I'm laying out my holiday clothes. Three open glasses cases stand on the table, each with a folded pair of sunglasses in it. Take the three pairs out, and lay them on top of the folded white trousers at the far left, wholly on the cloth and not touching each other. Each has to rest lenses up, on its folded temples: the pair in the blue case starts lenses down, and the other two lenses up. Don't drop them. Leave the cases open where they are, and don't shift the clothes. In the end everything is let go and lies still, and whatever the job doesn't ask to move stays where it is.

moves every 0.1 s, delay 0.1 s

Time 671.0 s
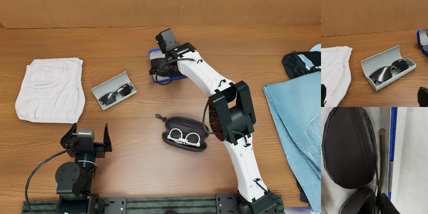C569 R515695370507589544486457589003 L444664298499521598599510499088

R488452506510503515500 L503477515485509508495
R479444507514506525500 L505476522482514510495
R467442502514509539500 L507474531481521510493
R461445494510510549500 L510471536483528510500
R453451482503508558500 L513468543488537507493
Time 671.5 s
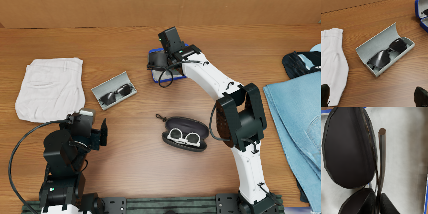C569 R508686371488583555501445583003 L444663304507553584597515483080

R449454472497505565500 L516465548493543503495
R443457467490498568500 L518462552502548498492
R439459465485491569500 L519460553508550494494
R436460463480481566500 L519460551515548489492
R435462459477472562500 L518459550521546486494
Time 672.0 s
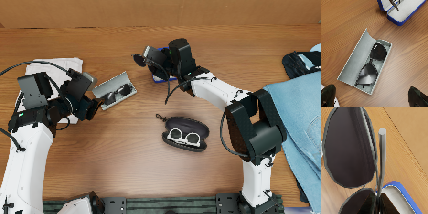C569 R488673364433547557543461582003 L447658323545568558577503437068

R437473458477461551500 L516462541524538485494
R442491455477454540500 L513464535525531485500
R454494462483459526500 L510468524522522487500
R464486468489467517500 L506472518519516490500
R478480478494479510500 L503477510514510493500
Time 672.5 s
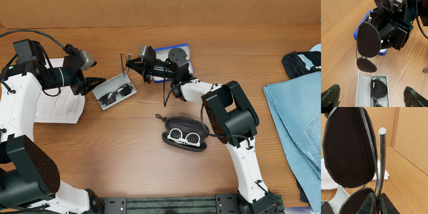C569 R467666354401500517517495598003 L451651338575550543548504412061

R488481488497488506500 L501481506510506495500
R493487494498494503500 L499484504508503496500
R494490497500497502500 L498486504506502497500
R495490499501498502500 L497488504505501497500
R495490500 L497488505505501497500
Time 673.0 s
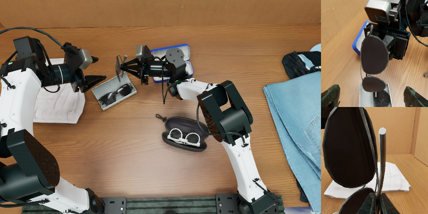C569 R464663350400495504504501600003 L453649339579545542543508410061

R495492500 L498491504504501498500
R496495500 L499494502
R498499500 L500497501
hold
hold
